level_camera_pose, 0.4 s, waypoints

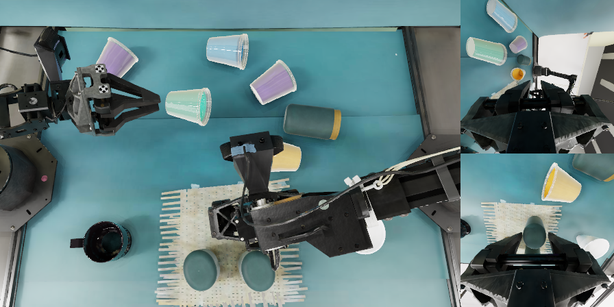R 44 574 58, 0 98 18, 99 -2 15, 64. L -125 469 223, 92 28 26, 28 -96 4, 24. Camera 677, 0 96 28, 100 0 0
R511644265500598518599498515064 L469617306592528526528404504024

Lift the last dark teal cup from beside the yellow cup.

R512623273488597521592503539064 L469617306592528526528404504025
